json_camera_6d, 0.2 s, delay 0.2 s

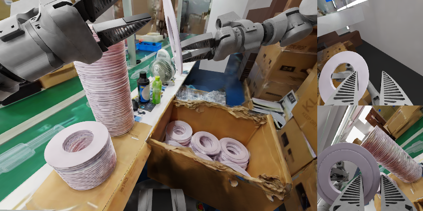R 62 -165 410, -97 21 9, 14 25 96, 51. L -32 -200 241, 81 -55 18, 0 -31 -95, 65. Base. Camera 543, 2 -81 -59
{"right": {"position": [0.062, -0.165, 0.410], "rotation": [-0.177, -0.945, 0.274, 0.140, 0.252, 0.958], "gripper": 0.051}, "left": {"position": [-0.032, -0.200, 0.241], "rotation": [-0.580, -0.775, 0.251, -0.003, -0.306, -0.952], "gripper": 0.065}, "base": [0.000, 0.000, 0.000]}

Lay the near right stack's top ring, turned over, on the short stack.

{"right": {"position": [0.037, -0.190, 0.374], "rotation": [-0.152, -0.948, 0.280, 0.047, 0.276, 0.960], "gripper": 0.040}, "left": {"position": [-0.022, -0.223, 0.228], "rotation": [-0.635, -0.707, 0.311, -0.078, -0.341, -0.937], "gripper": 0.066}, "base": [0.000, 0.000, 0.000]}
